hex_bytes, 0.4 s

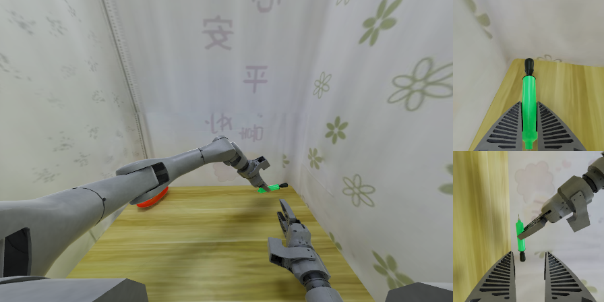R 229 459 380, 6 13 99, 0 -99 13, 59. L 223 505 551, 61 76 22, 27 7 -96, 27. Base. Camera 593, 0 45 89, 100 0 0

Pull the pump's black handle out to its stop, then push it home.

7F17FA7FA8008008007FE7F3851B098727D56F4FFF800800800
